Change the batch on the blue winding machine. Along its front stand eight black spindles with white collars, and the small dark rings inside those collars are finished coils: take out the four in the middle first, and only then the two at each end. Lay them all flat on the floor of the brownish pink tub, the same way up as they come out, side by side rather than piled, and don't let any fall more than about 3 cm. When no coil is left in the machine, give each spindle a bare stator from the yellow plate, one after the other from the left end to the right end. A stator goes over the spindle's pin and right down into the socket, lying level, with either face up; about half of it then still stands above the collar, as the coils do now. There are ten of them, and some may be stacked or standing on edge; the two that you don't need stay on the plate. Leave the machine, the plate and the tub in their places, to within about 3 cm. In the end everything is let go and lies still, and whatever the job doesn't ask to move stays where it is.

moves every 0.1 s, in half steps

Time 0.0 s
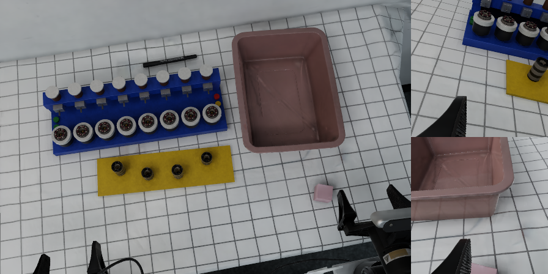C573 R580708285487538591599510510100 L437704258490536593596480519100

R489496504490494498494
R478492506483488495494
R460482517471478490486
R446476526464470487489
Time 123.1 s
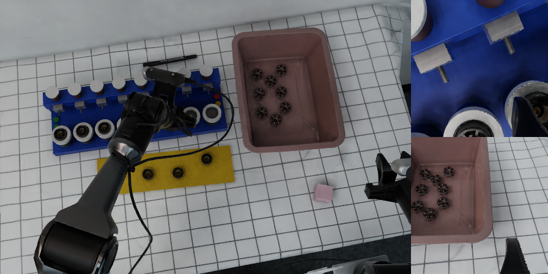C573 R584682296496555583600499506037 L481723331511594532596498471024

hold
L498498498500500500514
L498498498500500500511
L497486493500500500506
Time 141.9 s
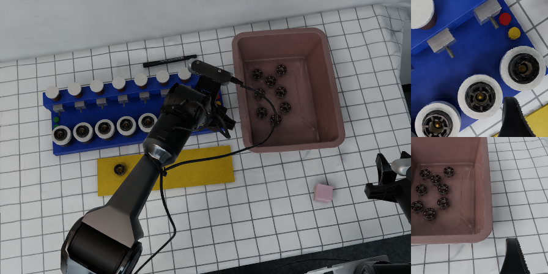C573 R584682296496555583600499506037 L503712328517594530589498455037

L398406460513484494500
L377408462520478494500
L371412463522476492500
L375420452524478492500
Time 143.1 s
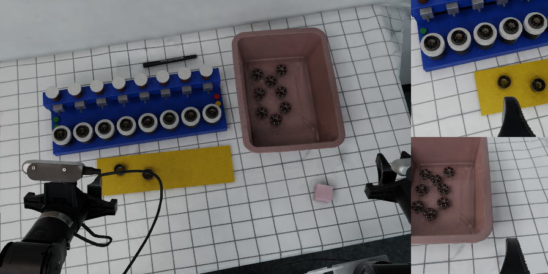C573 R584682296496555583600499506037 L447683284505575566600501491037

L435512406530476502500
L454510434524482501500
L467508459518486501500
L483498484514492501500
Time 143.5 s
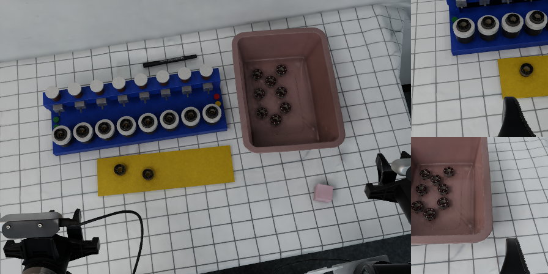C573 R584682296496555583600499506037 L440685271497567574600503501037

L492494498509494498500
L495492505506496499500
L497490507506498499500
L497490507506498499500
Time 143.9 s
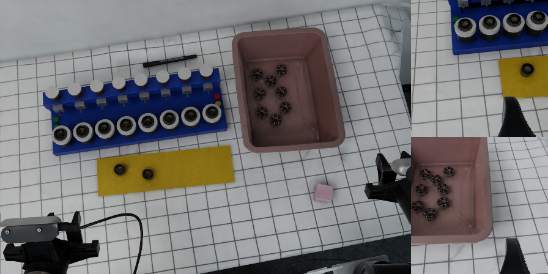C573 R584682296496555583600499506037 L439685271497566575600503502037

L497492507506498499500
L497494506
L499496504
hold
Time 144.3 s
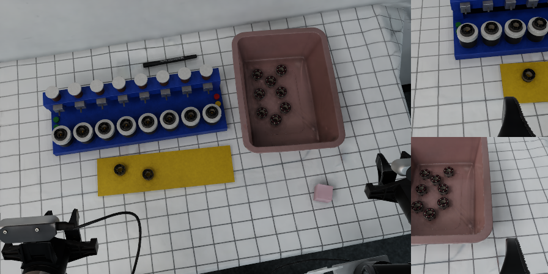C573 R584682296496555583600499506037 L439684272496564577600503503037

hold
hold
hold
hold
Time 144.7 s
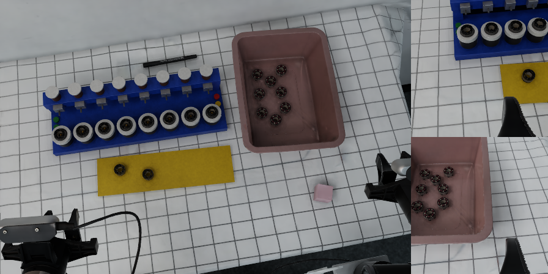C573 R584682296496555583600499506037 L439684272496564577600503503037

hold
hold
hold
hold
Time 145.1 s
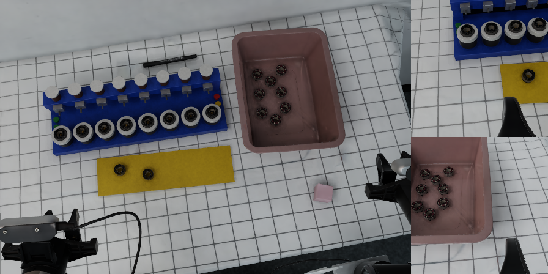C573 R584682296496555583600499506037 L439684272496564577600503503037

hold
hold
hold
hold
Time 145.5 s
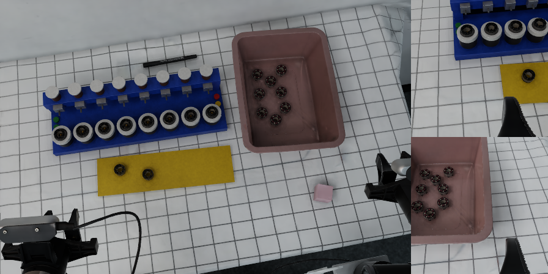C573 R584682296496555583600499506037 L439684272496564577600503503037

done
